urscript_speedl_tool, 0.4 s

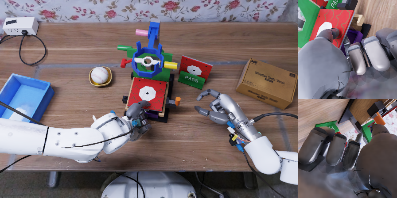R 167 733 360, -86 44 26, -32 -6 -94, 22, tips -45 -145 233, -43 -175 233, -19 -143 134, -1 -140 129, 18 -149 122. L -8 747 360, 71 20 67, -4 97 -24, 5, tips -52 158 220, -52 171 222, -29 149 127, -8 150 123, 8 157 114. Camera 863, -1 89 46, 100 1 0

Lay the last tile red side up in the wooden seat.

speedl(in_tool([0.000, 0.000, 0.000, 0.00, 0.00, 0.00]), a=5) # right
rq_move(191) # right
set_thumb([0.000, 0.000, 0.000]) # right
set_index([0.000, 0.000, 0.000]) # right
set_middle([0.000, 0.000, 0.000]) # right
set_ring([0.000, 0.000, 0.000]) # right
set_little([0.000, 0.000, 0.000]) # right
speedl(in_tool([-0.011, 0.008, 0.015, 0.06, -0.02, 0.05]), a=5) # left
rq_move(255) # left
set_thumb([0.000, 0.000, 0.000]) # left
set_index([0.000, 0.000, 0.000]) # left
set_middle([0.000, 0.000, 0.000]) # left
set_ring([0.000, 0.000, 0.000]) # left
set_little([0.000, 0.000, 0.000]) # left
